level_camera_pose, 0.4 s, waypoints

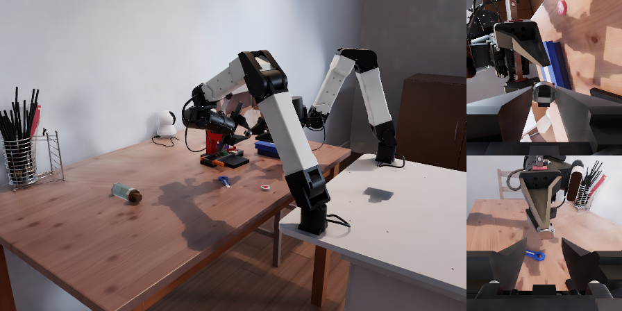R 71 369 1262, -86 13 -50, -51 -12 85, 47. L 48 359 1244, 71 41 58, -41 90 -13, 24. Camera 502, 0 33 94, 100 -1 0
R518592565414513450449488585047 L512590561571541558459590487024

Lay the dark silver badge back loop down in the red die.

R515591564414513451449489585048 L512590561571541558459590487000
